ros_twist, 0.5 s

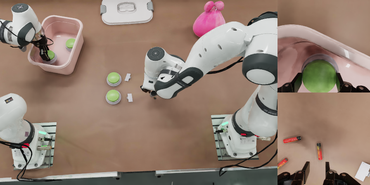R 221 -108 58, 0 0 -100, -44 90 0, 31. L 455 466 85, -5 3 -100, 98 18 -5, 66. Camera -272 -23 1195, 39 -1 -92, -5 -100 -1

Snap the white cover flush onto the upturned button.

right_twist: {linear: {x: 0.001, y: 0.002, z: -0.002}, angular: {x: 0.00, y: 0.00, z: 0.00}}
right_gripper: {position: 0.031}
left_twist: {linear: {x: -0.002, y: 0.000, z: -0.055}, angular: {x: 0.01, y: 0.00, z: -0.01}}
left_gripper: {position: 0.027}
